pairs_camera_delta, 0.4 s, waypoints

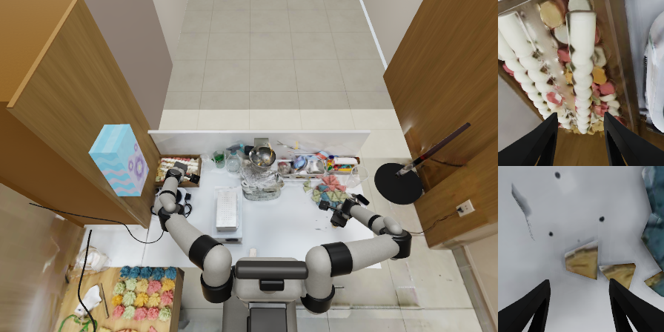R 435 270 1322, 0 52 85, 47 -75 46, 50. L -370 41 1410, -20 10 97, -34 93 -16, 39. Camera 1346, -1 -50 -86

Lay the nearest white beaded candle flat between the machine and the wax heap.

R: position x=+3 y=+2 z=+8 rotation rx=+1.1 ry=+0.0 rz=-0.3 grip=+1 | L: position x=+0 y=+0 z=+0 grip=-1
